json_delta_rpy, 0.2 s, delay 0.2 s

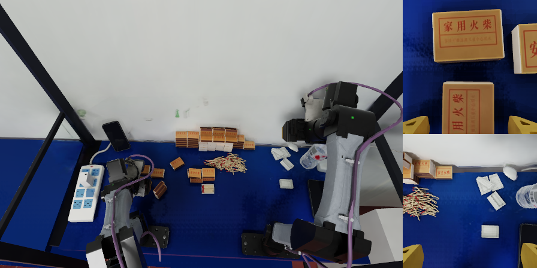R 277 -268 317, 49 3 -87, 4 -100 -1, 68. L 189 276 23, 48 -3 -88, -3 -100 1, 53. Camera -133 26 881, 56 2 -83, 7 -100 3

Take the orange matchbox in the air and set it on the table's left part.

{"left": {"grip": 0.58}}
